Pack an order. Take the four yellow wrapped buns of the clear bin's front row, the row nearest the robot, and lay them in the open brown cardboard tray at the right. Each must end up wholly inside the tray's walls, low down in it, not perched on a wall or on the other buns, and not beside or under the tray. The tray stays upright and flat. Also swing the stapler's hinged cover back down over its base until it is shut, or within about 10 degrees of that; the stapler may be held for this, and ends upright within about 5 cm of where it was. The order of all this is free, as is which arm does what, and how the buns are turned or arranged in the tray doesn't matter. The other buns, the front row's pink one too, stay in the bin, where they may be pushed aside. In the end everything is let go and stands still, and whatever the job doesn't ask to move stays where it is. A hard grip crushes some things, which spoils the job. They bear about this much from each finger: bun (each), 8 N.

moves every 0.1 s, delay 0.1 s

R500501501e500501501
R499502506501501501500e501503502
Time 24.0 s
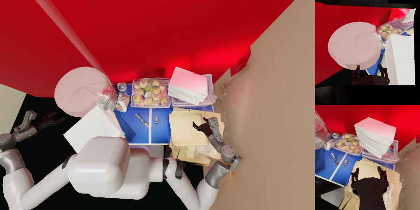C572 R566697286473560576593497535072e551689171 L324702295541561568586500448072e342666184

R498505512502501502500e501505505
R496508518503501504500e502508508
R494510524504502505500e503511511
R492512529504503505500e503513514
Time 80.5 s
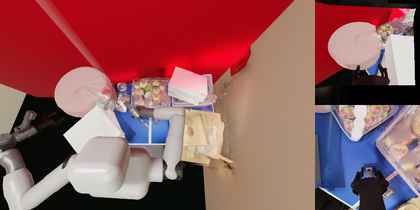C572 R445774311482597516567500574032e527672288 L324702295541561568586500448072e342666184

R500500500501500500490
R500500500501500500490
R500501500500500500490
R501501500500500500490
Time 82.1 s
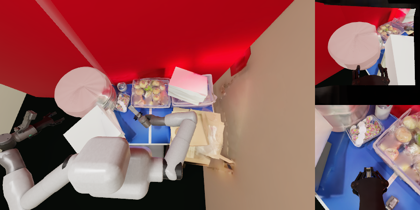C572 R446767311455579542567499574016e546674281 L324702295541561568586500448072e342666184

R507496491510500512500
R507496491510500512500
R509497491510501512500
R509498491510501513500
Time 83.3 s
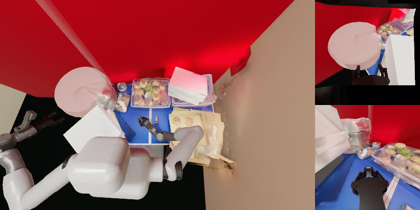C572 R454761302427516566567500574016e557691262 L324702295541561568586500448072e342666184

R509506494
R510509493497500497500
R512512491496500495500
R513514490496500494500
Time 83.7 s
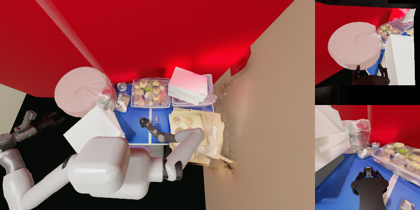C572 R457762300427516566567501574016e558693259 L324702295541561568586500448072e342666184

R510511493497500495500
R509512494497500495500
R509514494496500495500e507499492
R510516493496500495500e507500491
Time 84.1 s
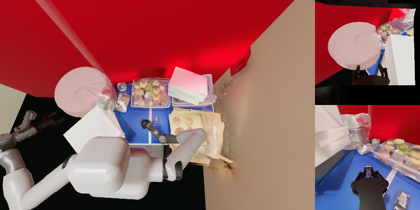C572 R460765297427521565567500574016e560691258 L324702295541561568586500448072e342666184

R510517493496501495500
R509515494497501495500
R507515495497501495500
R507516495496500495500
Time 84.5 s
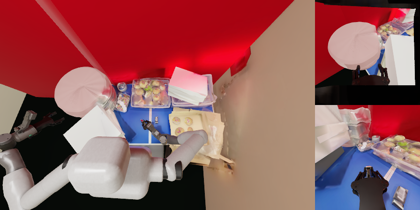C572 R462768295428526565567501574016e562691256 L324702295541561568586500448072e342666184

R506514496497500496500
R505511498498500497500
R505510498498500497500
R505511498498500496500
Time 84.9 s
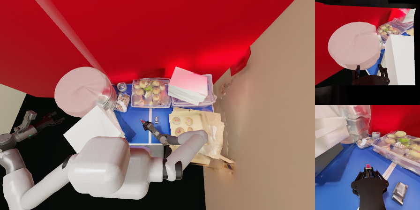C572 R463771294429531564567501574016e562691256 L324702295541561568586500448072e342666184

R504510498498500497500
R503507499
R503506500499500498500e502501495
R502506500499500497500e502502495
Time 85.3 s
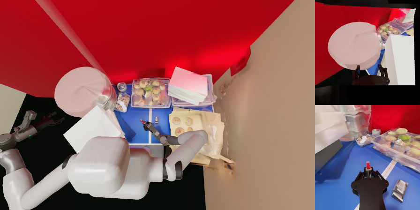C572 R464774293430534563567501574016e562691256 L324702295541561568586500448072e342666184

R502506500
R502506501499501498500
R502506501
R502506501499500498500
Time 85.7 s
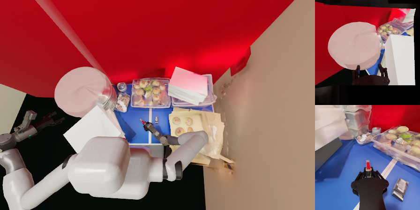C572 R464775293431536563567500574016e563691255 L324702295541561568586500448072e342666184

R502506501499500498500
R502506501499500498500
R502506501499500498500
R502506501499500498500
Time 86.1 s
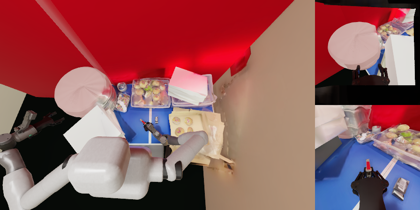C572 R464776293431537562567501574016e563692255 L324702295541561568586500448072e342666184

R502506501499500497500
R502505501
R501504501499501498500
R501504501
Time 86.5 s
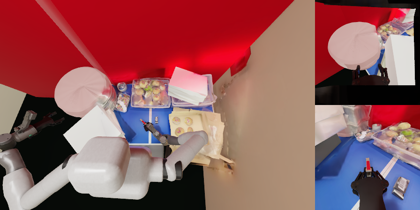C572 R465778293432540562567500574016e563691255 L324702295541561568586500448072e342666184

R501503501
R501502501
R501502501
R501502501
R501502501
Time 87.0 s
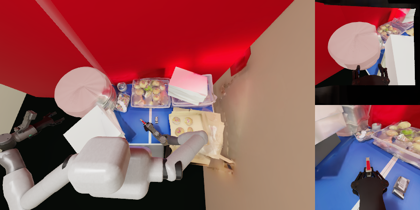C572 R465778293433540562568500574016e562692255 L324702295541561568586500448072e342666184

hold
hold
hold
hold
R500500501500500500519
